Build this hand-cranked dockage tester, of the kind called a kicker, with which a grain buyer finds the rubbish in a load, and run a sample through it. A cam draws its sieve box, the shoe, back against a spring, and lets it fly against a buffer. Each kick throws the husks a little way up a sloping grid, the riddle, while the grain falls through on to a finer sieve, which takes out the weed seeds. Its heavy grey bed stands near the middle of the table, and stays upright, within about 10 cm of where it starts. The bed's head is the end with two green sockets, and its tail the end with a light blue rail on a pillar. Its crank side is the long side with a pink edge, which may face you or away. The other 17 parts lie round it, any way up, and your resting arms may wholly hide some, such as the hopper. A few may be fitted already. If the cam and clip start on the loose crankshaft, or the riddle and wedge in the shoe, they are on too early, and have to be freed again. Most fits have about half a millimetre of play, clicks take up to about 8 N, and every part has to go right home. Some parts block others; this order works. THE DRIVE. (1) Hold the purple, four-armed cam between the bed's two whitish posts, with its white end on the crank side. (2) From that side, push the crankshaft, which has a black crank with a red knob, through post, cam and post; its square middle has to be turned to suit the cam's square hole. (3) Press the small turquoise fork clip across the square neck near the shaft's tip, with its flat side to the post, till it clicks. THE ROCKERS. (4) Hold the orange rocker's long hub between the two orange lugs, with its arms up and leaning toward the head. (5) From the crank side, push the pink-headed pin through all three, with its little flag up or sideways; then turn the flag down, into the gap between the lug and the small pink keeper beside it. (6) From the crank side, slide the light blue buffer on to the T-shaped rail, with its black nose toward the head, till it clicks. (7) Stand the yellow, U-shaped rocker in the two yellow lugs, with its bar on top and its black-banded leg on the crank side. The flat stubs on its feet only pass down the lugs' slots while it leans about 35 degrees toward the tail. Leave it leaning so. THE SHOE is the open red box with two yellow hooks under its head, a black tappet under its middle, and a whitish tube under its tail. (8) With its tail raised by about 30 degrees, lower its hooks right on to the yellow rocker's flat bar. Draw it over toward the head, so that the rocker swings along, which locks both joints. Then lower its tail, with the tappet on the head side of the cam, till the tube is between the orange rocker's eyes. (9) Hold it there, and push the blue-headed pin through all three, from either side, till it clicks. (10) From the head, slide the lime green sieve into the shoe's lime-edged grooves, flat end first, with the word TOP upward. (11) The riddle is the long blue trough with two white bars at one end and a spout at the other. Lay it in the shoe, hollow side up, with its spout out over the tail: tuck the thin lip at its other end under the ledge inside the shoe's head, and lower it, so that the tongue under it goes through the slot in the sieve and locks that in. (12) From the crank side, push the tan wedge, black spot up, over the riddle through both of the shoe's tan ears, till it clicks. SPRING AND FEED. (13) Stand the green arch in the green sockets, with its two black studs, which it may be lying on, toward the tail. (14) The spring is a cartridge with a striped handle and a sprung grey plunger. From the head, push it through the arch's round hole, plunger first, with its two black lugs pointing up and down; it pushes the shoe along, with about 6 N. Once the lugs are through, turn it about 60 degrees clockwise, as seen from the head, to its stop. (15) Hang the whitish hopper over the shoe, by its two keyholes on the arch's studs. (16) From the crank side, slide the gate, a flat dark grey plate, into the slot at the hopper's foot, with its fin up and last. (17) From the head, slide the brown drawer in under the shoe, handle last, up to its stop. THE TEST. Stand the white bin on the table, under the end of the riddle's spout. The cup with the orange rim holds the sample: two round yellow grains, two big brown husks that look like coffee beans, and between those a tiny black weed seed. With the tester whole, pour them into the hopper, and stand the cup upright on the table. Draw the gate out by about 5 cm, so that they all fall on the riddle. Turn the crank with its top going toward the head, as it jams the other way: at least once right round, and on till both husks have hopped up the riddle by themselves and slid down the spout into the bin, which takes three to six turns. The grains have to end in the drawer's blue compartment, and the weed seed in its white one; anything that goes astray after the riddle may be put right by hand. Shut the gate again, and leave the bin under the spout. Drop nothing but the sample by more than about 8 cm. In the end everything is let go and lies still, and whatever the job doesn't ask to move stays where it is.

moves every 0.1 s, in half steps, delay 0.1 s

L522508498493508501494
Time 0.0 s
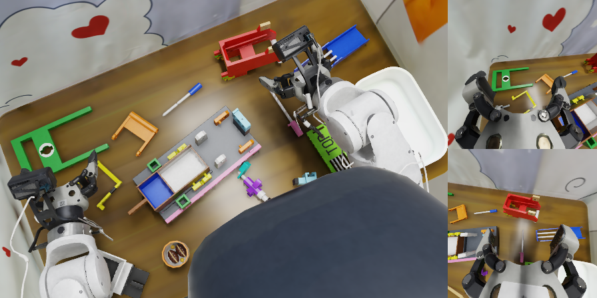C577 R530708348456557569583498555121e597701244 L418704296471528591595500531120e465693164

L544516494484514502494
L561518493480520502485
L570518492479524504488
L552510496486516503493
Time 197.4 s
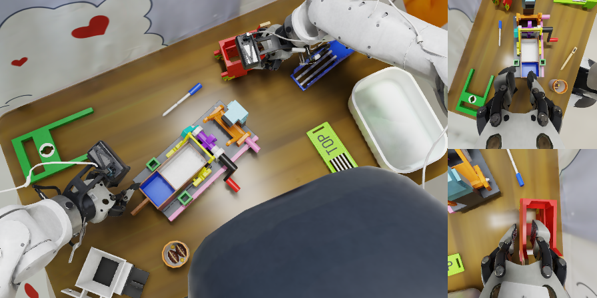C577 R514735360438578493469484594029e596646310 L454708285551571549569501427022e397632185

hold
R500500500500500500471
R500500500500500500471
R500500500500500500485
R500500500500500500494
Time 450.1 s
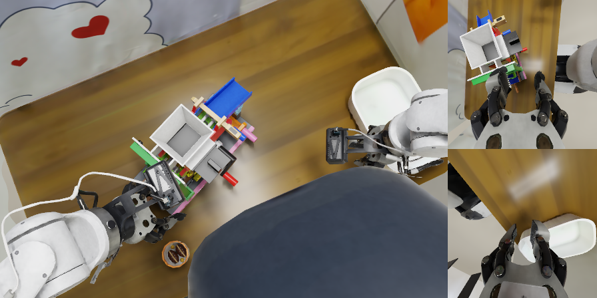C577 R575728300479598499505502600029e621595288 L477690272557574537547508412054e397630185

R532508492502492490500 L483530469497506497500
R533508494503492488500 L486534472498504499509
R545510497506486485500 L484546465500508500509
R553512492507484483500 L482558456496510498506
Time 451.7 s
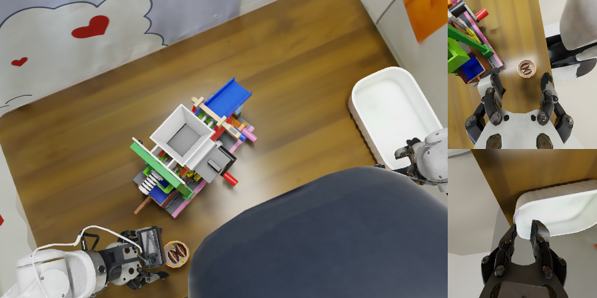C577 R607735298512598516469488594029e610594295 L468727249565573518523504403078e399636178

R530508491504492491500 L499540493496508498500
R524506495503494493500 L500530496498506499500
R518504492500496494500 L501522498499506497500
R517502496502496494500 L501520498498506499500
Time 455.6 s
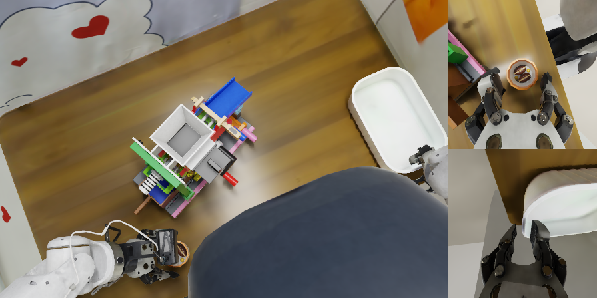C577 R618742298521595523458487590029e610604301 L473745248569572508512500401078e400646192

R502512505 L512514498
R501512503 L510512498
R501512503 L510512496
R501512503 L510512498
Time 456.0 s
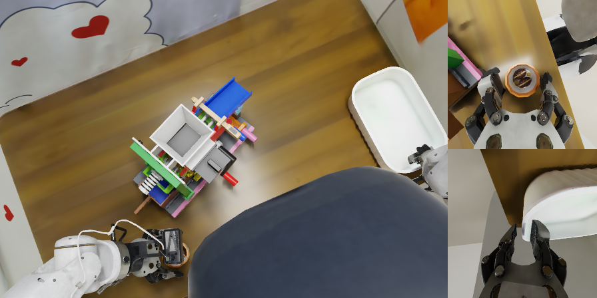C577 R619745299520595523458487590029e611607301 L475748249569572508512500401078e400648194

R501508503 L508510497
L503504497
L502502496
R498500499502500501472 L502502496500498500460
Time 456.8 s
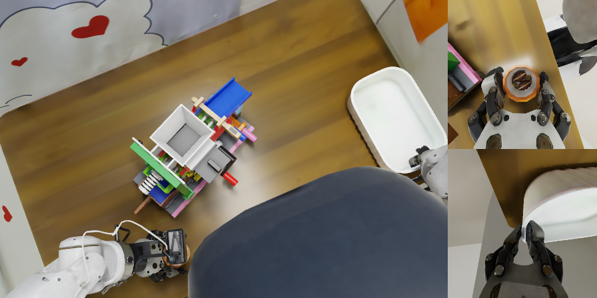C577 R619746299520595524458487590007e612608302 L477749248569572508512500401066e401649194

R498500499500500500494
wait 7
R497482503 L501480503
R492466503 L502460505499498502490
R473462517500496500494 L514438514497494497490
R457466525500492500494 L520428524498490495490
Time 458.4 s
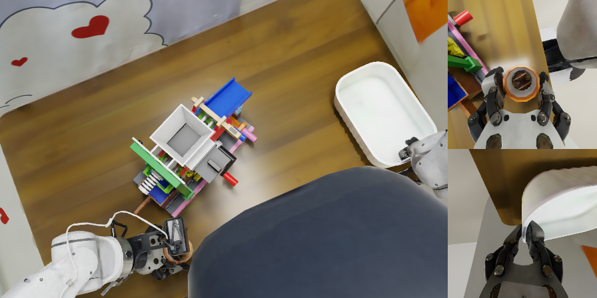C577 R608738304519595524453488587007e606600301 L480733252569572510522493403066e399643191

R432494533502488501494 L531434530495486496490
R433496535502488501494 L532434528496486494490
R433496535502490501494 L532434528496486494490
R431496536502490501494 L532434528495486496490
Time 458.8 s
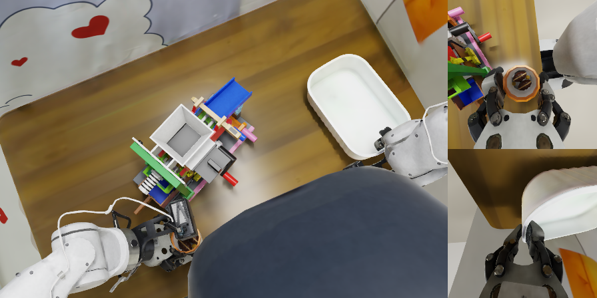C577 R595737309517595525446488583007e601600303 L485721257570570515533487406065e398640192

R431498536502488501494e462504514 L534432527495486496490
R431498536502488501494 L534432527496486494490
R433500535502488501494 L533434529496486494490
R433500537502488501494 L533436531496484494490
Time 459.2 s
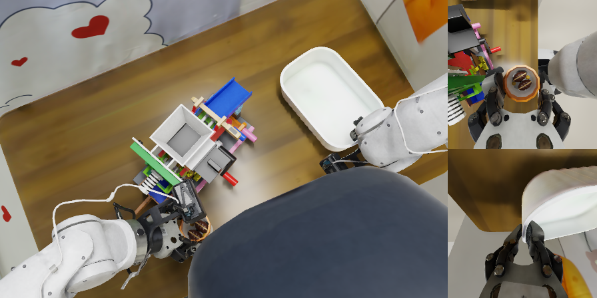C577 R581736316515595526440488579007e594601305 L491709263570569520544481412065e398638194

R433500537503490499494 L533436531496484494490
R431502536504490502494 L529438534493484495490
R429504535502488501494 L527438539492484494490
R433504535502488501494 L524440540493484495490
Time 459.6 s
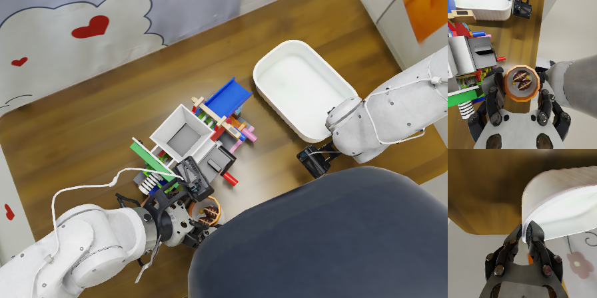C577 R568737322513595528434488574007e587603307 L496697270569568525555474420065e398636199

R431504536502490501494 L515448547493482495490
R432504534502490501494 L508452553491480496490
R434504533502490501494e475520509 L504456552491482496490
R451504525502492501494e484518506 L498464551493484497490
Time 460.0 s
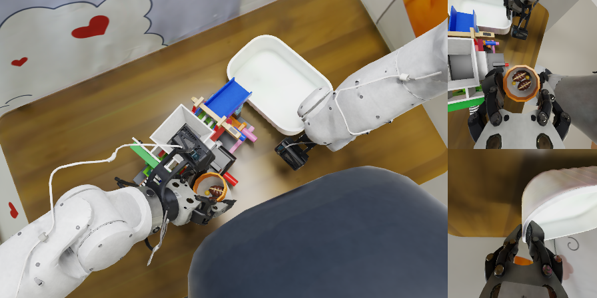C577 R556738328512595529429488569007e579605309 L498689278567568529564467430065e399635205

R464504520 L493476549493486497490
R474502515502496501494 L490482544494488498490
R477500514 L492484534496490498490
R485500511 L497488523496494498490
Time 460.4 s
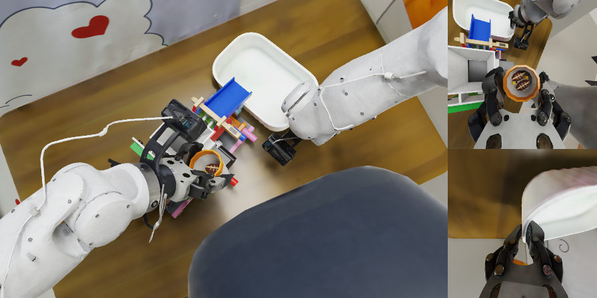C577 R548739331510595530426487566007e576608310 L496684288565569533571462441065e400634211

R491498507 L499490519496496498490
R496498505 L497492518498496499490
R498498506 L498492516498496499490
R498498506 L499492513498496499490
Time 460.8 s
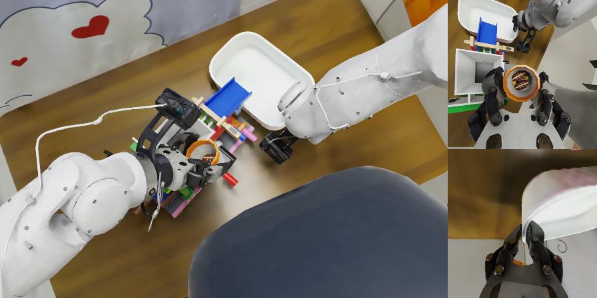C577 R546739332510595530426487566007e575609310 L495683292564569533573460444065e401634213

R498498506 L498492514498496499490
R498498504 L498492514
L499494513498498499490
L502494505
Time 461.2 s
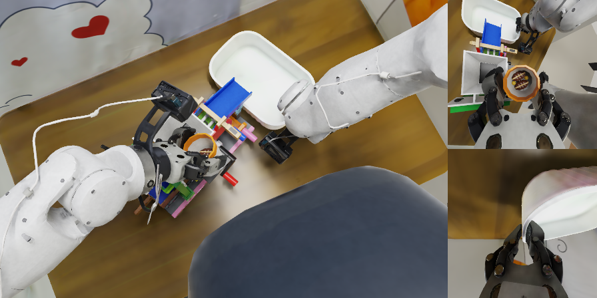C577 R546739332510595530426487566007e575609310 L494682294563570534574459447065e401633214

L504494502
L504494500
L504494500
L504494500
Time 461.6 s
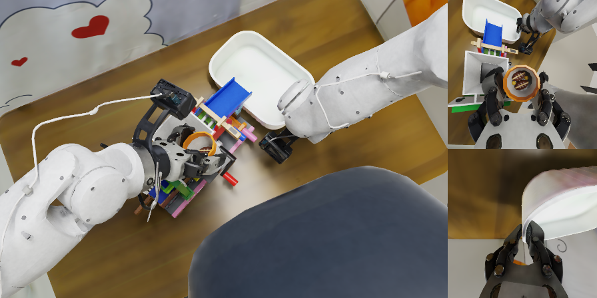C577 R546739332510595530426487566007e575609310 L493682295562570534575459448065e401633215

L504496500
L504498500
hold
hold
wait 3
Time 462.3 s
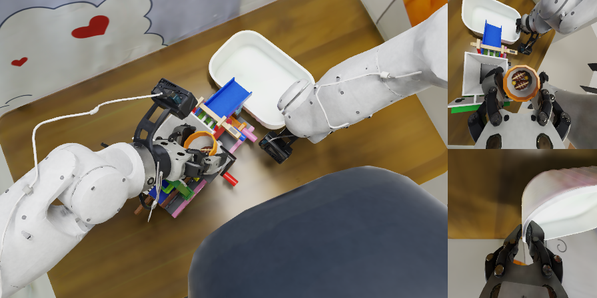C577 R546739332510595530426487566007e575609310 L494682295563570534574459447065e401633215

hold
hold
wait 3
R498510499502496505494 L500498500492496492490
R494518498505496509494 L500496500486492488490
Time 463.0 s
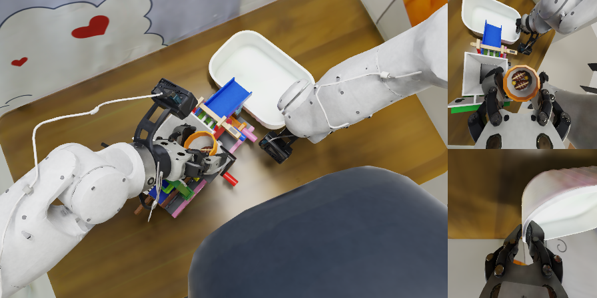C577 R545739333509595531425485565007e575609310 L494681295564570533574457448065e402633215

R502524490503498508494 L497496507481490483490
R502526490503496508494 L497494507476488479490
R502526490 L497494507474486478490
R503526488 L498494506474486478490
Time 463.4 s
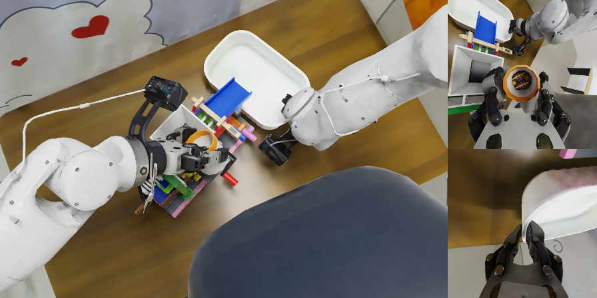C577 R544743333501594535425478562007e576612311 L495680295571565528570440462065e402635215

R502516494 L498496506472488478490
R501506498 L497496507472488480490
L496496509474486480490
L497496507474486478490
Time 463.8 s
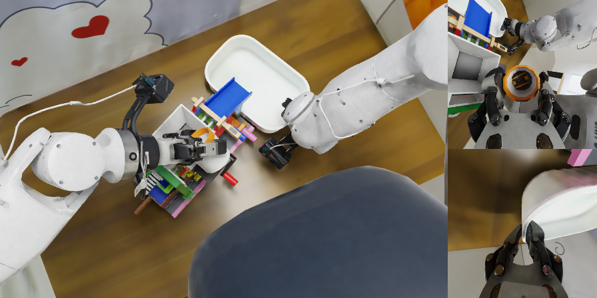C577 R544745332501594535425478562007e575614311 L495678295578559523563425479065e402638216

L495500507473488476490
L494502508473488476490
L494504510474490478490
L492504508473490476490
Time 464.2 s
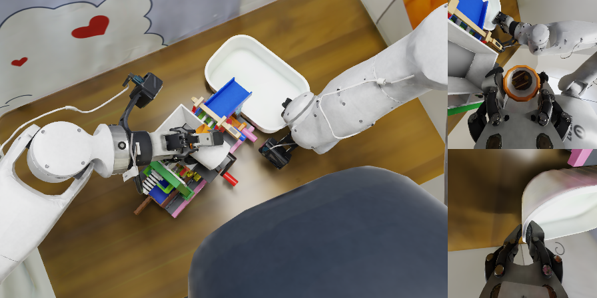C577 R544745332502594535425478562007e575614311 L495677296586547519548412503065e403642216

L492504510473490476490
L492508510473490476490
L494506510473490476490
L492506510473490476490
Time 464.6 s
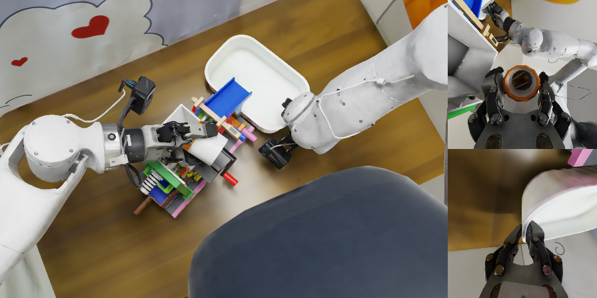C577 R544745332502594535425478562007e575614311 L495677298592534517530408523065e404646216

L490504509475492477490
L490504509476492475490
L489504511475492472490
L487506510474494474490
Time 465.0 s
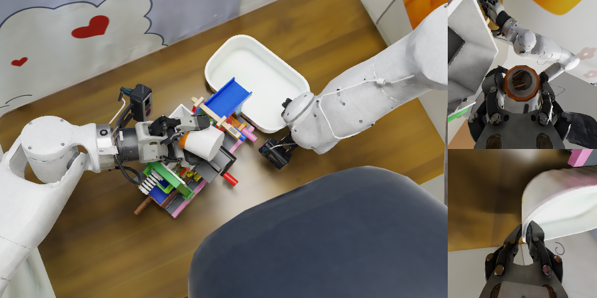C577 R544745332502594535425478562007e575614311 L493677300597519517511410542065e406650216

L487504510476494475490
L487502510478494474490
L491504507481496479490
L491504507485496485490
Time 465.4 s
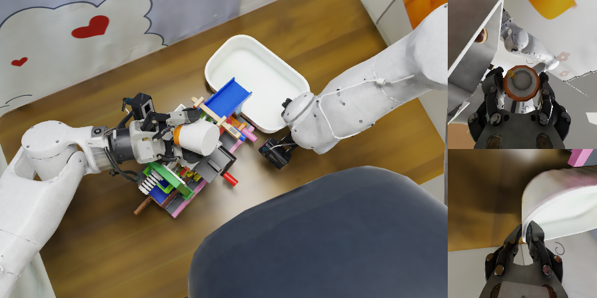C577 R544745332502594535425478562007e575614311 L491676301598504519492418556065e408655216

L494500504492498492490
L497502501
hold
hold
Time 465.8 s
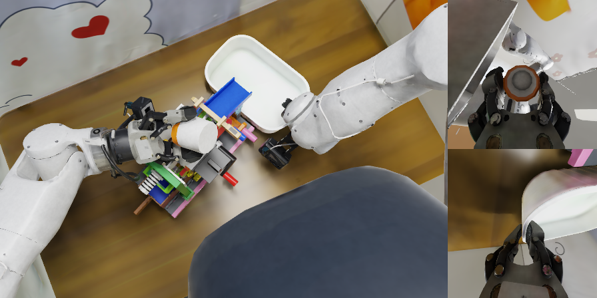C577 R544745332502594535425478562007e575614311 L491677302598500520488421560065e409656216

hold
hold
hold
hold
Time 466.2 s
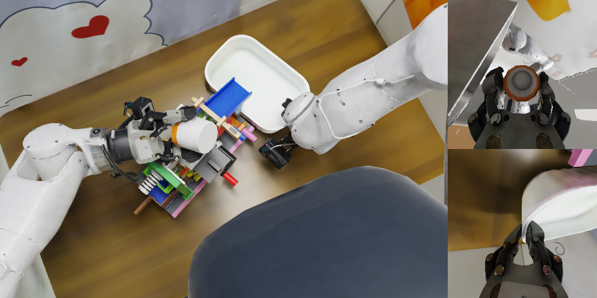C577 R544745332502594535425478562007e575614311 L491677302598500520488421560065e409656216

hold
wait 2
R500500500500500500522 L503498497508502508490
R500500500500500500522 L507496494515504515490
R500498500500500500516 L509490489521508522490
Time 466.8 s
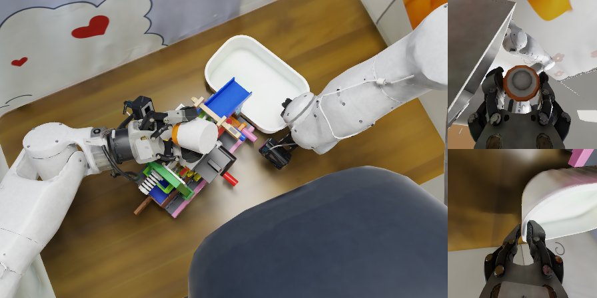C577 R544745331502594535425478562018e575614311 L491677302598503519491419558065e408655216

L511490485523510527490
R501482498 L512490481525508528490
R499468497 L514490476525508528490
R496460494498506506500 L513496453526508526490
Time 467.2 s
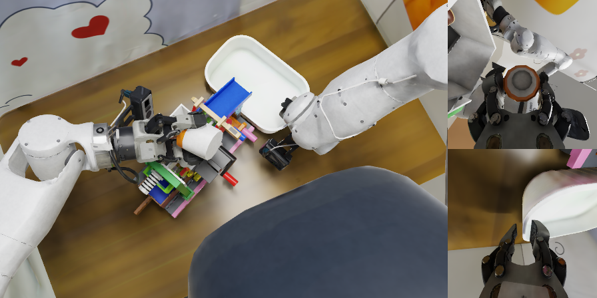C577 R544743331502594534424479562028e576612311 L493675299597518515510410543065e406651216

R492460488496510509500 L512500434527506524490
R495474491497506507500 L507502451515504515490
R492488488495508511500 L506508450514504512490
R490494483491514516500 L504518439520502515490
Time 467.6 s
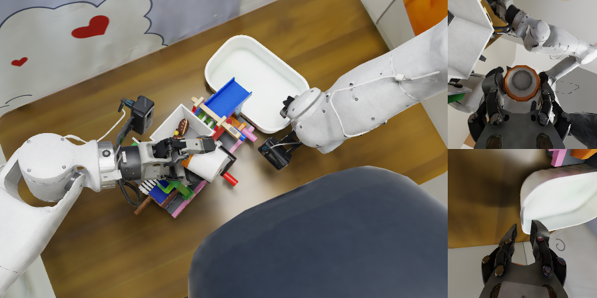C577 R543738328499595532429477566028e581608310 L495675289594530516525407528065e402646208

R490496483491514516500 L503518434518504514490
R486496481490516520500 L501526435520506515490
R484498476486520522500 L498534436525506517490
R490498483491516516500 L498528452516504513490
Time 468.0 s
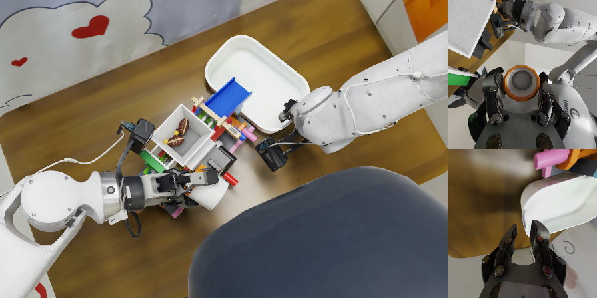C577 R541737324491596526438474574028e586608309 L495678279591536519534407514065e399643199

R488500482491516516500e544520499 L497532455516506513490
R483500473486520522500e554526496 L492544451525510517490
R489502480491514516500 L496532462515506511490
R489502480491516516500 L494534467514506512490
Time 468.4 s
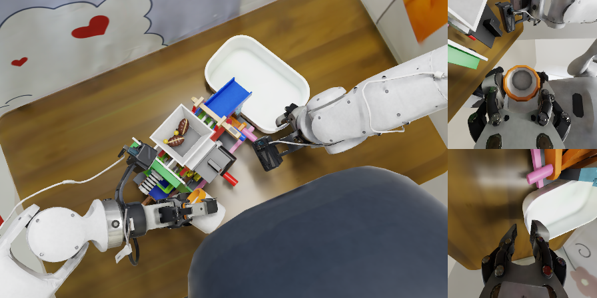C577 R538737320480596520453473584028e596612309 L493686269587544521546411496065e398641190

R482502471486522522500 L489550463525510519490
R482502466483524525500 L487560458526512520490
R482502466485524526500 L486562460526512520490
R481502468485524526500 L486564466526512520490
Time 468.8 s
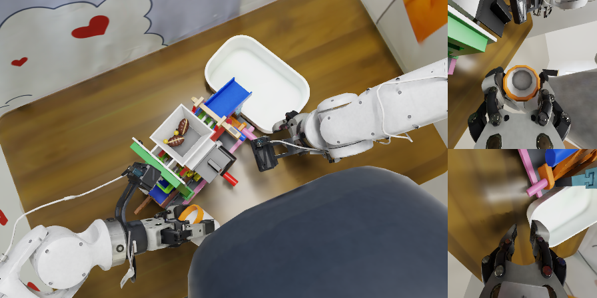C577 R535738315469594515468474591028e602616308 L491695263583550523555419479065e398640185

R480502466483524525500 L487564469526512522490
R479502467483524525500 L486564470526512522490
R479502467483524525500 L488564471524514521490
R481502468484526524500e540544482 L488566476524514521490
